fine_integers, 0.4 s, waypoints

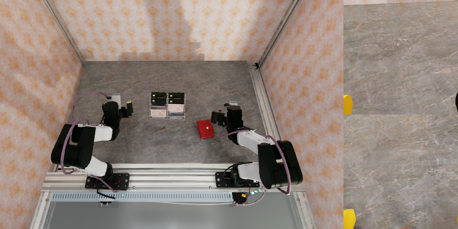R 322 -279 65, 76 -2 -65, -8 -99 -7, 93. L 382 283 93, 90 7 -43, 6 -100 -4, 93. Camera -160 1 943, 49 0 -87, -1 -100 0
32217,-27905,6456,-28263,1645,-12937,9293,38248,28251,9336,-25993,-534,-16477,9300

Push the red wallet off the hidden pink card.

22296,-18987,8309,-30064,-1858,-7905,9294,38248,28251,9337,-25993,-534,-16478,9300
